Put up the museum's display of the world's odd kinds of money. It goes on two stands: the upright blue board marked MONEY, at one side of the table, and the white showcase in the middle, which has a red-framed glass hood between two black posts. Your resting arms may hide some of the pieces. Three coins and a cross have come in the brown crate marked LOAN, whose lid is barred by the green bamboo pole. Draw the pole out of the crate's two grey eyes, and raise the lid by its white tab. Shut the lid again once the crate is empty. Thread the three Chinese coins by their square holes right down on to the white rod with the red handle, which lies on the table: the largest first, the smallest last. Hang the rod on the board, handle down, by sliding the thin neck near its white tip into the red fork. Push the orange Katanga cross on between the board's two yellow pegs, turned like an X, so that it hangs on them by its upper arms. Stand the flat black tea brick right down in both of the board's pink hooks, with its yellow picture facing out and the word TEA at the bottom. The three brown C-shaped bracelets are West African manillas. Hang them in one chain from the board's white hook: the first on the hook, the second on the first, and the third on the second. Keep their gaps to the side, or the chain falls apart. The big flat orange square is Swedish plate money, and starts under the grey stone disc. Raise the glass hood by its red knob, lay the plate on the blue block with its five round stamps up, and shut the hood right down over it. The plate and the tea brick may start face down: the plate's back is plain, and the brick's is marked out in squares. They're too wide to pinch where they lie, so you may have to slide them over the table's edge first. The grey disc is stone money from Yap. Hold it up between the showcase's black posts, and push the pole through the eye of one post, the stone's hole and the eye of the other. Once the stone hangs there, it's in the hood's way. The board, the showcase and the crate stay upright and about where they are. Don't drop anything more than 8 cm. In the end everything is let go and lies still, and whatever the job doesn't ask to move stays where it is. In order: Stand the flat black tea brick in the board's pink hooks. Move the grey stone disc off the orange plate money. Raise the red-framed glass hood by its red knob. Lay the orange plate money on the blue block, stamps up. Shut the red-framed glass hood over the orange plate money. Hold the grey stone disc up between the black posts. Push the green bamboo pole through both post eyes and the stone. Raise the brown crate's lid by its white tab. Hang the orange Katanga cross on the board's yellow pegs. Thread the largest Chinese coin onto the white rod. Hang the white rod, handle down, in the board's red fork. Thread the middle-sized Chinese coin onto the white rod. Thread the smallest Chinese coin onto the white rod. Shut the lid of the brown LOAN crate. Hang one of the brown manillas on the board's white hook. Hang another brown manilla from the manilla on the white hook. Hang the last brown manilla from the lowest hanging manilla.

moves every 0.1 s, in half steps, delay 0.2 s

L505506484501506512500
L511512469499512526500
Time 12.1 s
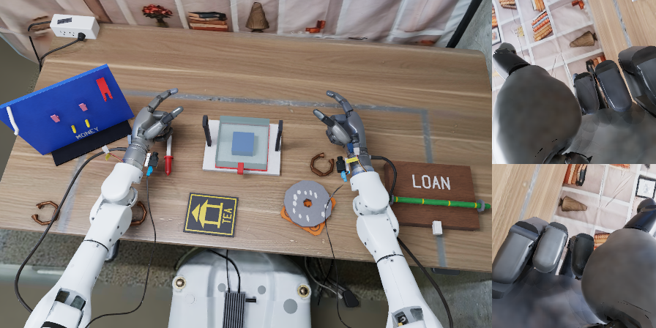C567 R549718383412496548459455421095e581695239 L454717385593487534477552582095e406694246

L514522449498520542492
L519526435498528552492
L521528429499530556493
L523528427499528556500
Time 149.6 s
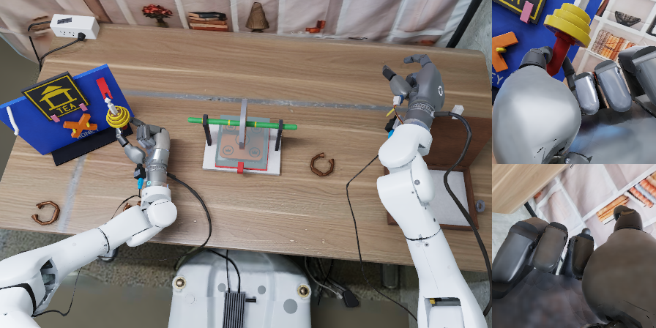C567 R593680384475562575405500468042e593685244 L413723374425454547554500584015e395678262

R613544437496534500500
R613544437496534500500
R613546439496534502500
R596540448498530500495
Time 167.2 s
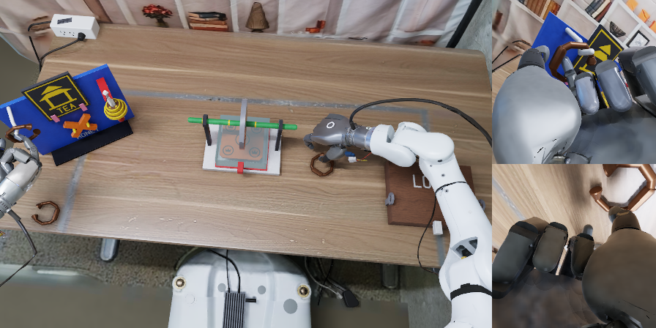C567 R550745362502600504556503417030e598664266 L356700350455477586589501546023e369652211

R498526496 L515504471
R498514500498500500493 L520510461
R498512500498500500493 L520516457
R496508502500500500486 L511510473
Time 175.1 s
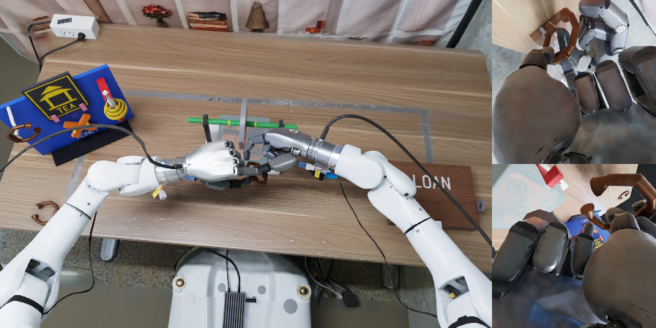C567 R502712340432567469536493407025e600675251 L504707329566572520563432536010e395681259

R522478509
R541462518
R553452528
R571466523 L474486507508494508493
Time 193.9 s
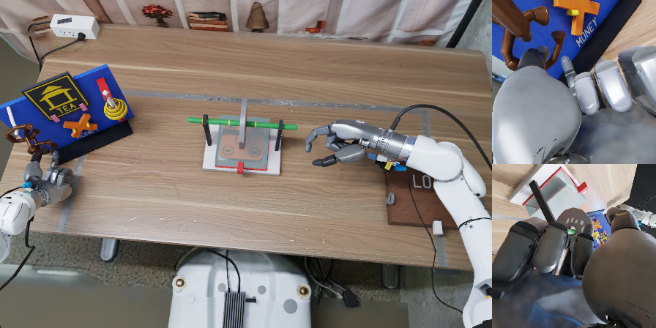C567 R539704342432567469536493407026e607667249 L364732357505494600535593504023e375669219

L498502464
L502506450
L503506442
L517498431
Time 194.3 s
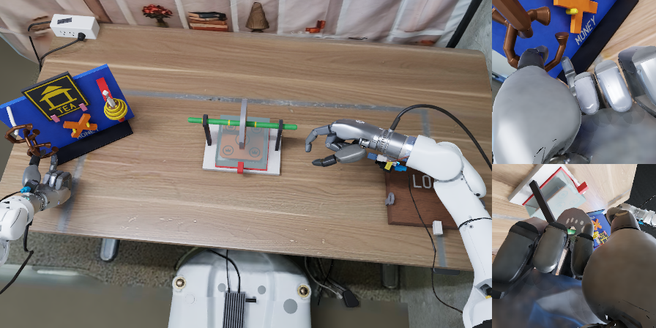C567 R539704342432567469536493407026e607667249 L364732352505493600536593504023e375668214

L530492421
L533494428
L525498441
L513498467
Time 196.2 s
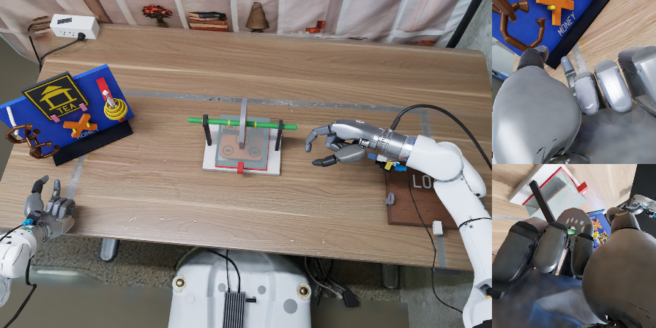C567 R539704342432567469536493407026e607667249 L370730335505494600535593504023e377665197

done
